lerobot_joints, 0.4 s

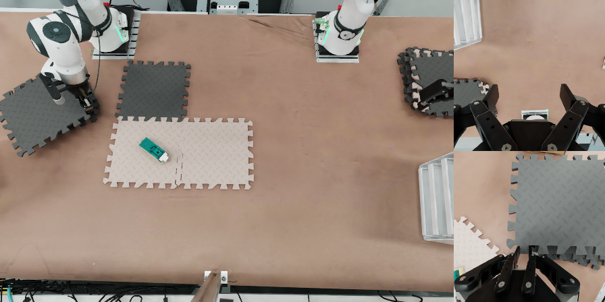R joints 8 -8 -8 -164 -46 161 95, 378 -522 100, 17 -22 -96, -79 -62 1, 26. L joints -12 -1 15 -97 -1 95 6, 549 547 442, -3 -1 -100, -4 -100 1, 88. Camera 872 45 1041, -32 -2 -95, -2 100 -1
{"right_j1.pos": 7.8, "right_j2.pos": -8.2, "right_j3.pos": -7.6, "right_j4.pos": -164.1, "right_j5.pos": -45.7, "right_j6.pos": 161.2, "right_j7.pos": 94.9, "right_grip.pos": 29, "left_j1.pos": -11.6, "left_j2.pos": -0.8, "left_j3.pos": 14.7, "left_j4.pos": -97.3, "left_j5.pos": -0.5, "left_j6.pos": 95.2, "left_j7.pos": 5.6, "left_grip.pos": 100}

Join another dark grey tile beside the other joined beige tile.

{"right_j1.pos": 12.4, "right_j2.pos": -3.9, "right_j3.pos": -7.3, "right_j4.pos": -160.1, "right_j5.pos": -42.6, "right_j6.pos": 166.0, "right_j7.pos": 75.7, "right_grip.pos": 0, "left_j1.pos": -11.6, "left_j2.pos": -0.8, "left_j3.pos": 14.7, "left_j4.pos": -97.3, "left_j5.pos": -0.5, "left_j6.pos": 95.2, "left_j7.pos": 5.6, "left_grip.pos": 100}
